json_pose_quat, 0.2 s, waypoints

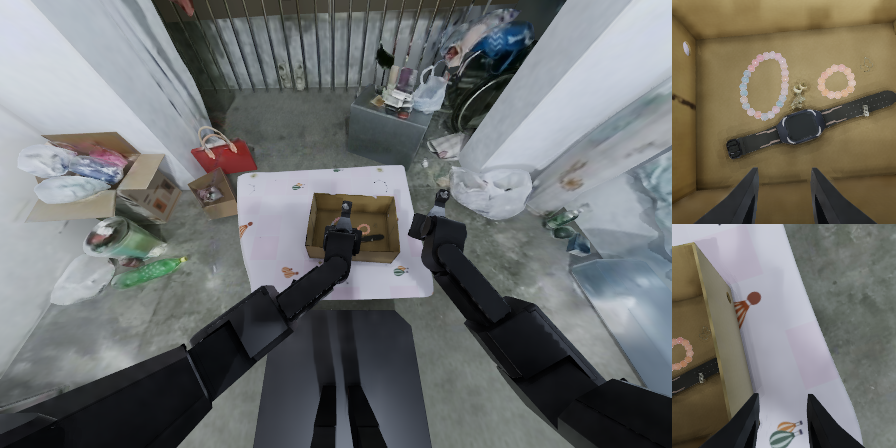R 494 -237 182, 51 -16 -85, -31 -95 -1, 29. L 485 2 146, 55 -8 -83, -15 -99 -1, 32. Base. Camera 218 25 688, 50 0 -87, 1 -100 0
{"right": {"position": [0.494, -0.237, 0.182], "rotation": [0.040, 0.948, -0.154, 0.274], "gripper": 0.029}, "left": {"position": [0.485, 0.002, 0.146], "rotation": [0.018, 0.954, -0.074, 0.290], "gripper": 0.032}, "base": [0.000, 0.000, 0.000]}

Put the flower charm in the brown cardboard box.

{"right": {"gripper": 0.030}, "left": {"position": [0.463, 0.015, 0.151], "rotation": [0.021, 0.948, -0.063, 0.313], "gripper": 0.033}}
